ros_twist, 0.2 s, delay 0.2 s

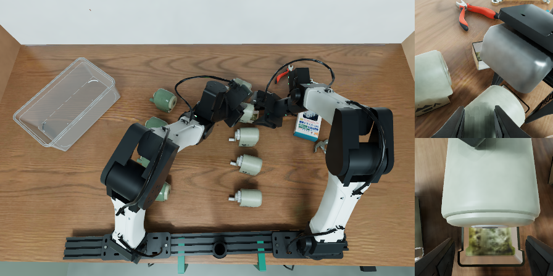R 426 -138 29, 13 63 -77, 98 -22 -1, 56. L 439 -78 90, 49 -70 -52, -81 -59 2, 25. Camera 57 31 795, 35 1 -94, 0 -100 -1

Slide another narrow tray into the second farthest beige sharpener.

right_twist: {linear: {x: -0.010, y: -0.026, z: 0.005}, angular: {x: 0.01, y: -0.03, z: -0.02}}
right_gripper: {position: 0.055}
left_twist: {linear: {x: 0.000, y: -0.002, z: 0.000}, angular: {x: -0.01, y: -0.01, z: 0.01}}
left_gripper: {position: 0.025}
